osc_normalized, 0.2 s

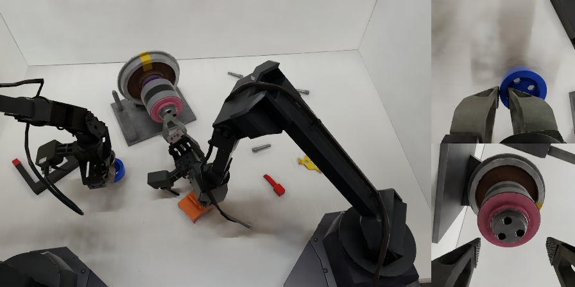R 355 34 112, 95 31 1, -10 27 96, 68. L 266 202 61, -2 1 -100, 100 1 -2, 10. Camera -119 -3 715, 56 -8 -83, -15 -99 -1

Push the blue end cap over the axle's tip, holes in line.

[0.000, 0.000, 0.000, 0.000, 0.000, 0.000, -1.00, -0.005, -0.002, 0.000, 0.000, 0.000, 0.000, 1.00]
